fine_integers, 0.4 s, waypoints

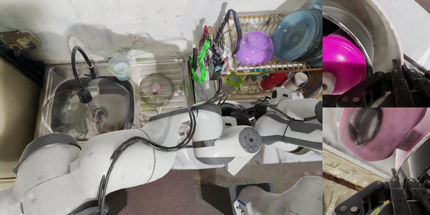R 393 -399 244, 31 20 -93, -55 83 -1, 7. L 254 -205 251, 9 6 -99, -60 80 0, 6. Camera 164 9 1101, 30 -2 -95, -7 -100 0
39282,-39885,24371,-8056,26564,1465,734,25413,-20522,25072,-9546,28789,493,596

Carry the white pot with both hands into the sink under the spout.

39279,-39746,26810,-8056,26564,1465,37,25442,-20368,27520,-9553,28795,493,0
